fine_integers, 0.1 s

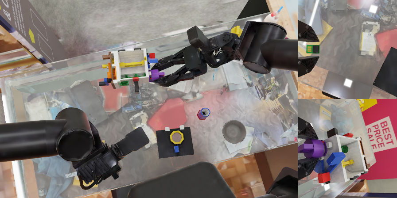R 416 -63 50, -1 88 -48, 96 -12 -24, 39. L 190 135 26, 1 0 -100, -95 -32 -1, 30. Camera 167 23 961, 20 -5 -98, -24 -97 0
41631,-6334,4954,-17272,-13139,-7620,3858,19049,13487,2641,-25499,18327,-115,2968

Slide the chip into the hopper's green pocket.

41635,-6346,4950,-17280,-13133,-7643,0,19059,13480,2043,-25529,18318,-97,3060
